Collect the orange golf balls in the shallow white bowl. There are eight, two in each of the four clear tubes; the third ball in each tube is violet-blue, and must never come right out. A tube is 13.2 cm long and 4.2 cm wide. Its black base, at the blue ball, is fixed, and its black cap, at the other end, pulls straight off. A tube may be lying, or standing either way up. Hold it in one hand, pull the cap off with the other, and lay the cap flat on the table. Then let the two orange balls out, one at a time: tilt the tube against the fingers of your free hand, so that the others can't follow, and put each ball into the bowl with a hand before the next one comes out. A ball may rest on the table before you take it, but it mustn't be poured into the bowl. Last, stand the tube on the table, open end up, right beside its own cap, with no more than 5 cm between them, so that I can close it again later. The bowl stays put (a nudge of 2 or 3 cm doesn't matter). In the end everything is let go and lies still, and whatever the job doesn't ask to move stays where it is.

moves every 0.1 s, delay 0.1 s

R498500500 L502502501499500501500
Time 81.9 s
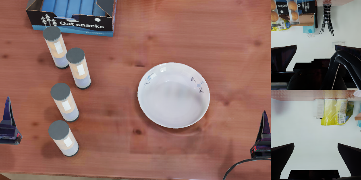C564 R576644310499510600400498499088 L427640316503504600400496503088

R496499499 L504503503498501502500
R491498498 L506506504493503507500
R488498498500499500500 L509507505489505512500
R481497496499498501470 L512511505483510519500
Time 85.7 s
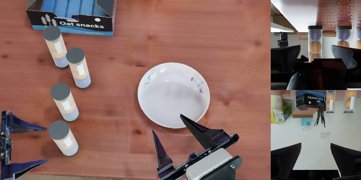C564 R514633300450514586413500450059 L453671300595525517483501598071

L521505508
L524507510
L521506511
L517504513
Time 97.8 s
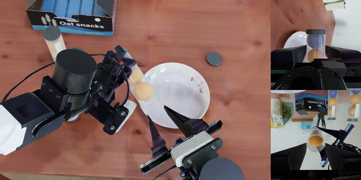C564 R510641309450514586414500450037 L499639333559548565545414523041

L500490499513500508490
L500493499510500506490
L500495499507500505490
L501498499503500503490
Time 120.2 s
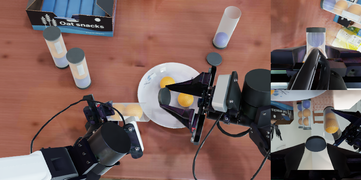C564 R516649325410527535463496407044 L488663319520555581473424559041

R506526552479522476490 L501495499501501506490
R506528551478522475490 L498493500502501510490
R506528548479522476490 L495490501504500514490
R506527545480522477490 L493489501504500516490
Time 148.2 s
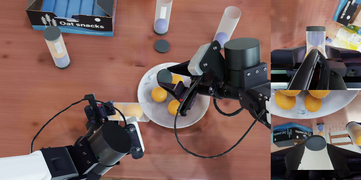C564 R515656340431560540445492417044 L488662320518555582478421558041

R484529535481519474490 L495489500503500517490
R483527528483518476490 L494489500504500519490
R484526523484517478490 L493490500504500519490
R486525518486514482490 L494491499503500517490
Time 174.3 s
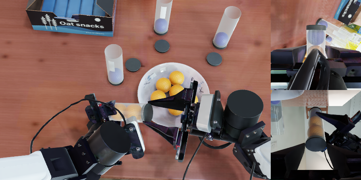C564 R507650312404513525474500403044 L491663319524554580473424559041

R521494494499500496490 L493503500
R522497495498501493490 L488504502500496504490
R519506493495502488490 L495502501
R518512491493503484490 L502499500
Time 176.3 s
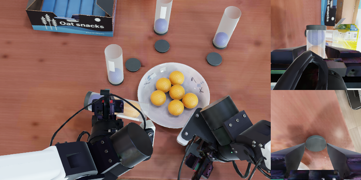C564 R534682300471594519447501415045 L486655320500551586506414551041

R500499500499500500512
hold
R502495498
R504489497
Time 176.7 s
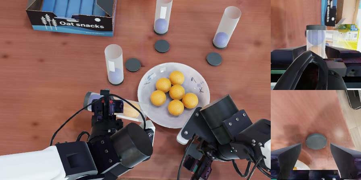C564 R535681300472594519446501416058 L486655320500551586506414551041

R503476497502498506479
R502467497504496511479
R492463501509492523488
R484464506512488533500
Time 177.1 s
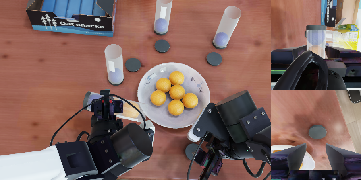C564 R536672300462589523448500415038 L486655320500551586507414551041

R474465512515486539500
R468464515518486540500
R469467514517487536500
R472470513516489532500
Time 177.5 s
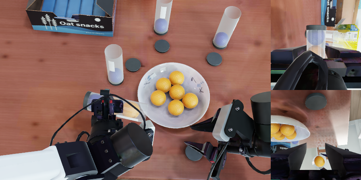C564 R528661304424558529461495408037 L486655320500551586507414551041

R476476511513492527500
R479480510511493523500
R481483508509495518500
R482486506507496514500
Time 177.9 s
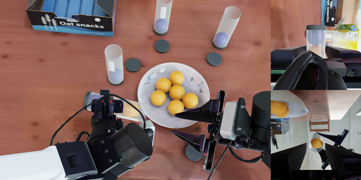C564 R519655309407525527472498404037 L486655320500551586507414551041

R481490505505497510500
R479493505503498507500
R483496505502499504500
R488498505
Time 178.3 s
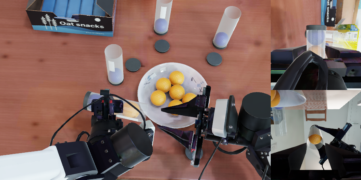C564 R512653310404515524476500403037 L486655320500551586507414551041

R494500503
R497500501
hold
hold
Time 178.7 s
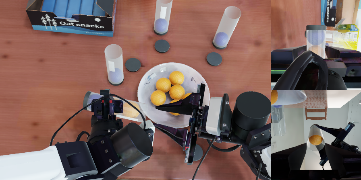C564 R510653311404514524476500403037 L486655320500551586507414551041

hold
hold
L500499500501500503490
R499501500 L500497500501500505490
L500494500502500509490
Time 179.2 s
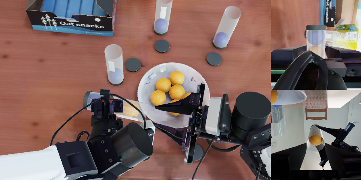C564 R510653311404514525475500403037 L485653320498550587508414550041

R499501499 L500493499502500513490
L499492499503500515490
L499492498503500516490
L499494498502500513490
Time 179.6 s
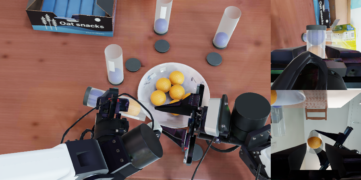C564 R510653311404514525475500403037 L486650320491545589522414546041

L499496499501500509490
L499499499501500505490
hold
L500502499
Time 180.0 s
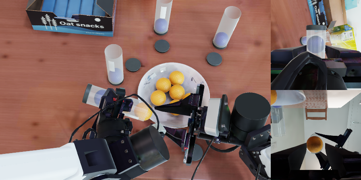C564 R510653311404514525475500403037 L486648320488543590528415544041

L500502499
L501502499
L501502499
L501502499
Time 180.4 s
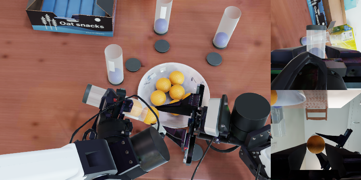C564 R510653311404514525475500403037 L486648320487542590529415544041

hold
hold
R500499500500501500464
R500499500500501500464
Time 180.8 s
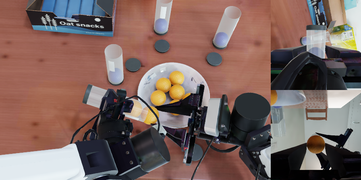C564 R509653311404514525475500403037 L486648320487542590529415544041

R500499501500501500465
R500499501500500500465
R500500501500500500465
hold
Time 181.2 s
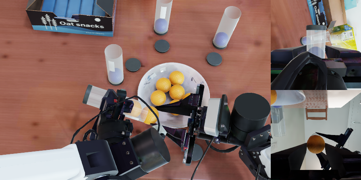C564 R509653311404514525475500403036 L486648320487542590529415544041

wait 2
L499505501498500494490
L497510501497501488490
R504500499 L497511502496501484490
R508499498 L499510502497500483490
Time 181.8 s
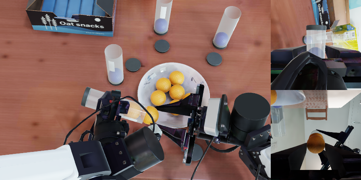C564 R510653311404514525474500403036 L485652320491546588523415547041

R517497496 L501507502498500486490
R523497495501500499490 L502506501498500489490
R525499500499501496490 L502502502499500492490
R524501505497503493490 L501500502500500495490
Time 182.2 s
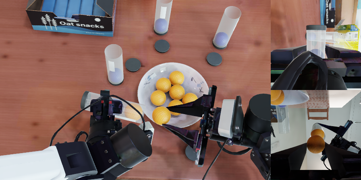C564 R517652310405515527473500404036 L484655320498550586510414550041

R523504512494505488490 L500498501500500497490
R522507516492506485490 L500498501
R524511524490510480490
R527515531488512476490
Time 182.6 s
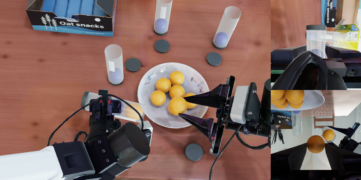C564 R527652318412534534463498407036 L484655320499551586508414551041

R529518539487514472490
R530522542485516470490
R526527536487514473490
R520529530489512477490
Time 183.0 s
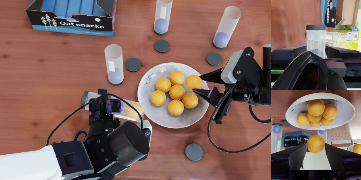C564 R536657333433563540447498415036 L484655320500551586507414551041

R510528518492507485490
R503525510496504492490
R499519503498501498490
R498512503
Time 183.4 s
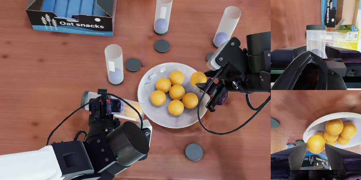C564 R540667339449577538440500420036 L484655320500551586507414551041

R498505503
R498501502
R498499501501500500514
R499499500500500500512
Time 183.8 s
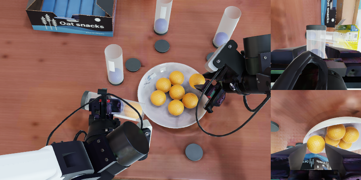C564 R540670340449577539440501420037 L484655320500551586507414551041

R501493499500500500510
R503487497
R502479488501498503500
R499474481502496507500
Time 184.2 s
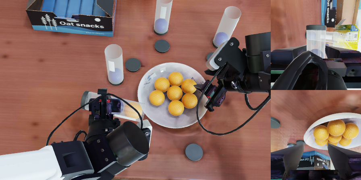C564 R540666339449576540440501420047 L484655320500551586507414551041

R484474465507489518489
R471477453512483527489
R463480452514481531494
R461480458515483531500
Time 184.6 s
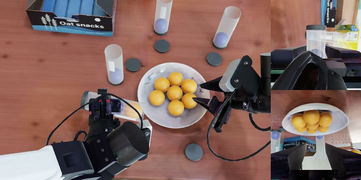C564 R534658325428558538451496413037 L484655320500551586507414551041

R464482467513486527500
R469483475512488523500
R473487483510491517500
R475490487508493514500
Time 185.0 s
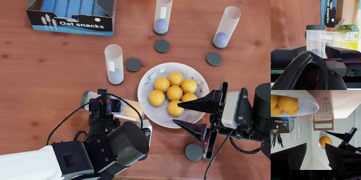C564 R519655312407524529470498405037 L484655320500551586507414551041

R475493494505496509500
R475494499503498506500
R481498503502501503500
R487500504
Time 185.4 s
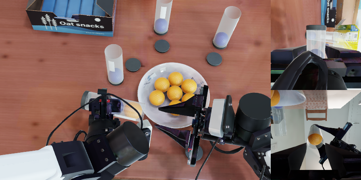C564 R511653310404515525475500403037 L484655320500551586507414551041

R494500503
R499500502
hold
hold
